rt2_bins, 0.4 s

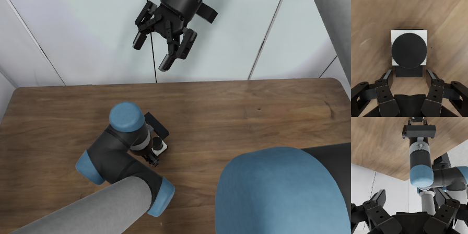R 518 50 393, -47 55 -69, -76 -65 0, 85. L 429 94 21, 4 -6 -100, -76 -64 1, 56. Camera 144 8 756, 51 -2 -86, -4 -100 0

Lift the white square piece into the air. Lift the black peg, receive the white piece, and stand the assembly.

0 128 128 128 128 128 128 1 126 130 157 128 128 128 1
